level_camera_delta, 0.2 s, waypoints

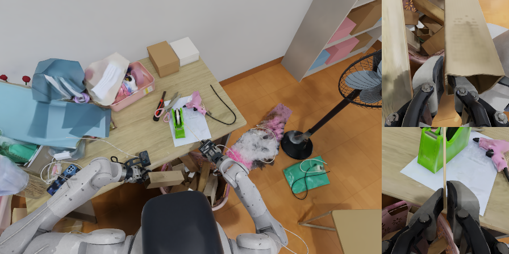R 58 1002 433, -60 27 75, 73 -19 66, 2. L -195 1004 265, 68 72 13, 37 -19 -91, 3. Camera 1874, 0 89 47, 100 0 0

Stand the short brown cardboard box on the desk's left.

R480485503511492506498 L459461502501499501498
